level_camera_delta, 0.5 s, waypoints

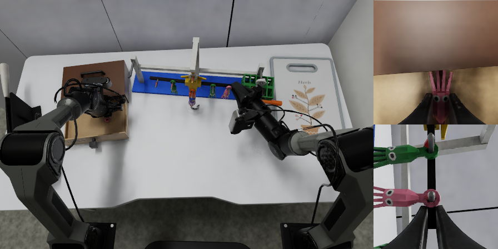R 117 687 414, -55 7 83, 8 -99 14, 7. L -313 817 408, -1 96 28, 100 0 3, 15. Camera 844, -4 92 40, 100 4 0

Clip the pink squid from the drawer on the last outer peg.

R500500500500500500493 L500496497500499500485
